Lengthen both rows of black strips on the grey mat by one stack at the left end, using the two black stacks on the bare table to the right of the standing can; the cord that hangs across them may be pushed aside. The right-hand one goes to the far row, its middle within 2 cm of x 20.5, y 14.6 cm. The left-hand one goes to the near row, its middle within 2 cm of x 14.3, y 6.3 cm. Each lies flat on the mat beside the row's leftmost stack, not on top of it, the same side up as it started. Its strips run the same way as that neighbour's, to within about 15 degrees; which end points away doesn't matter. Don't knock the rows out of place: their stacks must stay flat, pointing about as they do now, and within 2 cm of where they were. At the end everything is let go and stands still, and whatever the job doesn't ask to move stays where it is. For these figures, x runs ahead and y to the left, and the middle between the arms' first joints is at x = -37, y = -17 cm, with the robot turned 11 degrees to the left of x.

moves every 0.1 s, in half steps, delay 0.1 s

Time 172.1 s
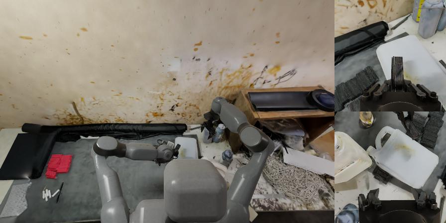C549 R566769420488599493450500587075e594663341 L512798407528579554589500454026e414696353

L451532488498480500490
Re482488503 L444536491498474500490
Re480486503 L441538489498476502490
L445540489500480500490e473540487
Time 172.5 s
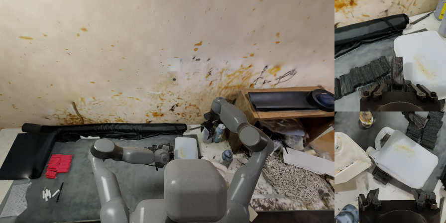C549 R566769420487599493450499587075e593662341 L501804406519579558595500470026e410701351

L442544491500480500490e469546483
L439550487498478500490
L468526493498488500490
Re482490503 L466530492498490500490
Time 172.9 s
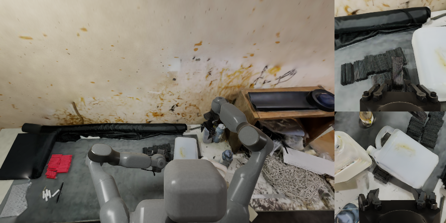C549 R566769420488599494450500587075e592661341 L490812405510580560599500484026e405708349

Re480488503 L452538494500484500490
L435552489500480502490
L458534492500486502490
L458536492498486502490e483532485
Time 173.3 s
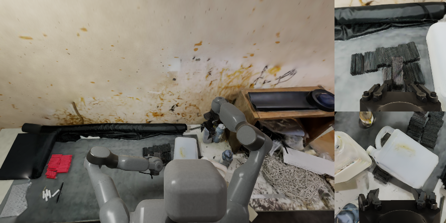C549 R566769420488599494450500587075e590660341 L481819403504579561600500494026e402712347

L450542496500484500490e479538481
L440552493500480500490
Re482492503 L464530496500488500490
Re482490503 L474534497498492500490
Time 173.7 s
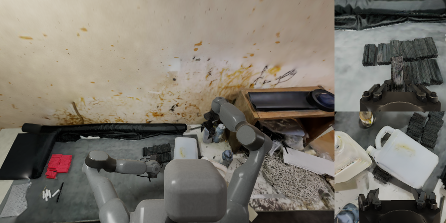C549 R566769420487599494450499587075e590660341 L472827402497580561600500505026e399718344

L476540503500490500490
L472546501500490502490
L484530501
L494524504e502522496
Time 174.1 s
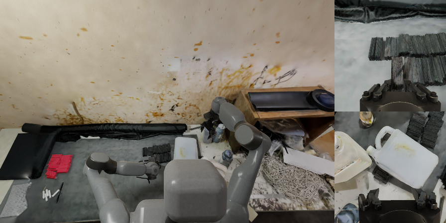C549 R566769420488599494450500587075e588659341 L468834402493580560599500511026e399722343

L500524508e504524496
Re484492503 L502524506
Re482492503 L502518506
L502514506
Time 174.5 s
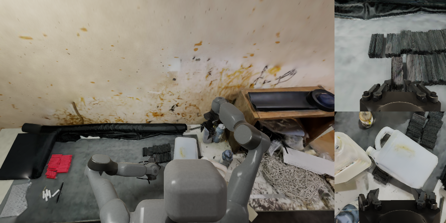C549 R566769420487599494450499587075e587658341 L467838403493580560599500512026e400726342

L500512506
L502512504
L502512504
L502512504
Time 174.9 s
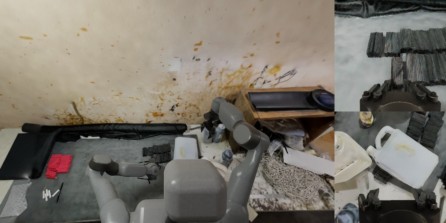C549 R566769420488599494450500587075e586657341 L468840404493580560599500512026e401727343

L500508502
L502504500
Re490496502
Re490496502
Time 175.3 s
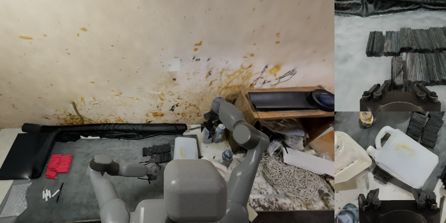C549 R566769420488599494450499587075e586657341 L468842404493580560599500512026e402728343

hold
hold
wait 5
L500500500500500500514
L500500500500500500507
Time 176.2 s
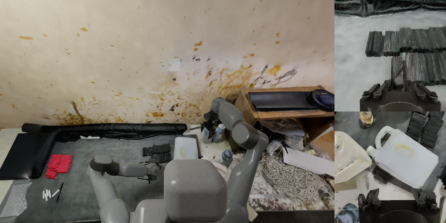C549 R566769420488599494450500587075e585657341 L468842404493580560599500511026e402728343

L500500500500500500505
hold
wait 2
L500466490
L501430480
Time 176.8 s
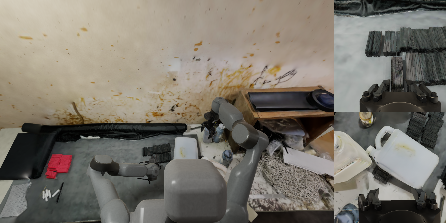C549 R566769420488599494450499587075e585657341 L468841404493580560599500511033e401727343

L505410480
L511408477e465470482
L507444486e475488485
L506478496
